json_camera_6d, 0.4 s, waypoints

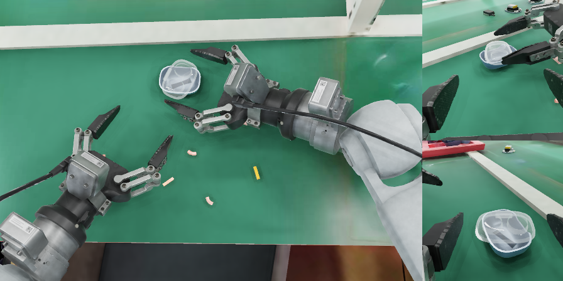R -45 -93 711, -85 -32 41, 42 -89 19, 86. L -94 -25 685, 49 -72 49, 86 47 -18, 84. Camera 699, -7 -23 -97
{"right": {"position": [-0.045, -0.093, 0.711], "rotation": [-0.303, -0.331, -0.894, 0.423, -0.887, 0.185], "gripper": 0.086}, "left": {"position": [-0.094, -0.025, 0.685], "rotation": [0.104, -0.516, -0.850, 0.864, 0.471, -0.180], "gripper": 0.084}}

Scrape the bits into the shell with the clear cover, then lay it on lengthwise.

{"right": {"position": [-0.045, -0.091, 0.722], "rotation": [-0.305, -0.332, -0.893, 0.418, -0.889, 0.188], "gripper": 0.046}, "left": {"position": [-0.094, -0.025, 0.686], "rotation": [0.104, -0.515, -0.851, 0.863, 0.472, -0.180], "gripper": 0.085}}
